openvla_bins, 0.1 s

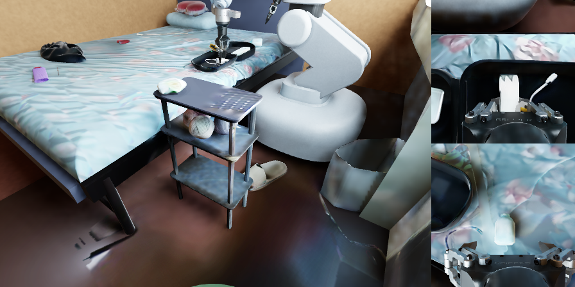R 328 -796 1445, -39 68 63, 20 -60 77, 103. L 35 -460 1212, 0 82 57, -60 46 -66, 32. Camera 407, -2 -79 -61

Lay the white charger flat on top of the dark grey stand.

128 128 128 128 128 128 255 128 119 120 128 128 128 55
